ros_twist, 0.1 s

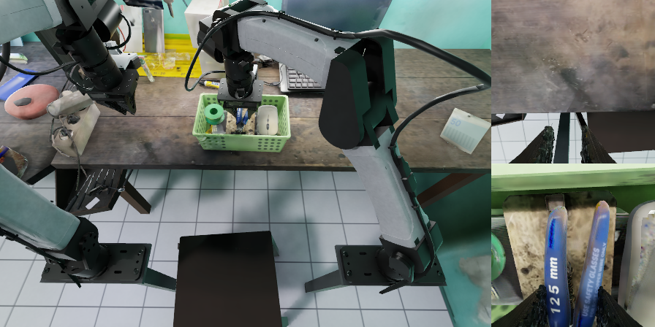R 356 5 85, 8 -4 -100, -11 -99 3, 34. L 315 271 143, 7 0 -100, -5 -100 0, 21. Camera -79 -7 551, 52 1 -86, 1 -100 0

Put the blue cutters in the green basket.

right_twist: {linear: {x: -0.004, y: -0.001, z: 0.000}, angular: {x: 0.00, y: 0.00, z: 0.00}}
right_gripper: {position: 0.000}
left_twist: {linear: {x: 0.000, y: 0.000, z: 0.000}, angular: {x: 0.00, y: 0.00, z: 0.00}}
left_gripper: {position: 0.021}
